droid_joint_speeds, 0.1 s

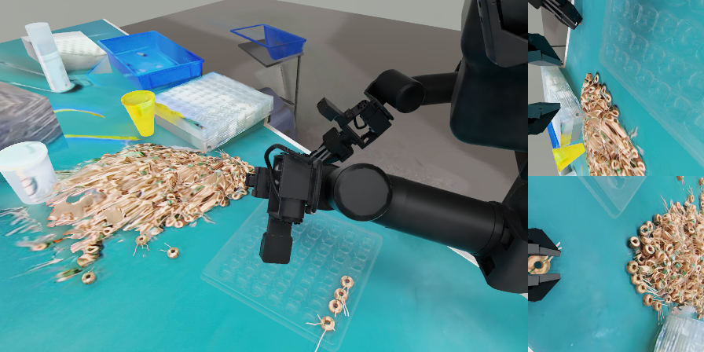R joints 18 -20 31 -119 -10 44 -8, 308 -44 20, 61 35 -71, 50 -86 0, 20. L joints 24 3 16 -127 149 -9 74, 334 200 142, 52 -62 -59, 84 49 23, 43. Camera 110 691 590, 33 -71 -63, -91 -42 0

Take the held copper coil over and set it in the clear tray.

[0.02, -0.01, -0.02, -0.04, -0.02, 0.00, 0.01, 0.93, 0.00, 0.00, 0.00, 0.00, 0.00, 0.00, 0.00, 0.61]
